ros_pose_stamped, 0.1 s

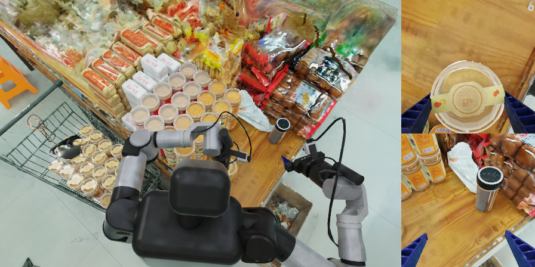R 342 -411 239, 74 32 -59, 39 -92 -1, 103. L 299 -140 125, -6 -35 -93, -99 15 0, 88. Camera -96 -38 1200, 46 3 -89, 8 -100 0
right_pose: {position: {x: 0.3423, y: -0.4106, z: 0.2390}, orientation: {x: -0.873, y: -0.178, z: -0.443, w: 0.094}}
right_gripper: {position: 0.1034}
left_pose: {position: {x: 0.2994, y: -0.1397, z: 0.1245}, orientation: {x: 0.640, y: -0.746, z: 0.118, w: 0.139}}
left_gripper: {position: 0.0884}

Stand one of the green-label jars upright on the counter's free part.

left_pose: {position: {x: 0.2994, y: -0.1397, z: 0.1245}, orientation: {x: 0.640, y: -0.746, z: 0.119, w: 0.139}}
left_gripper: {position: 0.1033}
